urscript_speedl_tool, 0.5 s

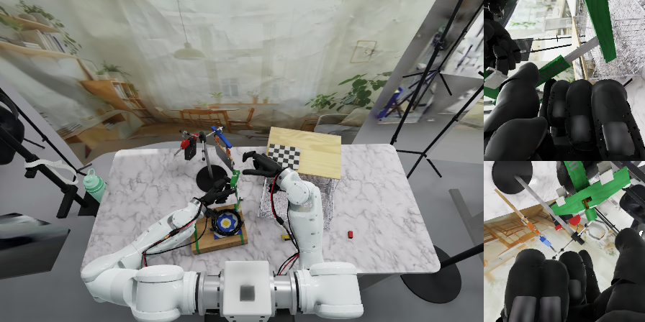R -9 908 580, -100 8 -5, 4 -11 -99, 43, tips -7 -118 195, 14 -161 196, 11 -119 114, 15 -111 103, 21 -115 96. L -57 1004 544, 95 -30 2, 14 48 87, 18, tips -23 142 198, -17 156 197, -11 118 119, -7 115 105, 2 117 92. Camera 1290, -2 83 56, 100 3 0

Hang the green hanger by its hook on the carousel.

speedl(in_tool([-0.012, 0.067, -0.019, -0.61, -0.09, -0.16]), a=5) # right
rq_move(145) # right
set_thumb([0.000, 0.000, 0.000]) # right
set_index([0.000, 0.000, 0.000]) # right
set_middle([0.000, 0.000, 0.000]) # right
set_ring([0.000, 0.000, 0.000]) # right
set_little([0.000, 0.000, 0.000]) # right
speedl(in_tool([-0.010, -0.068, 0.010, 0.61, 0.31, 0.20]), a=5) # left
rq_move(255) # left
set_thumb([0.000, 0.000, 0.000]) # left
set_index([0.000, 0.000, 0.000]) # left
set_middle([0.000, 0.000, 0.000]) # left
set_ring([0.000, 0.000, 0.000]) # left
set_little([0.000, 0.000, 0.000]) # left
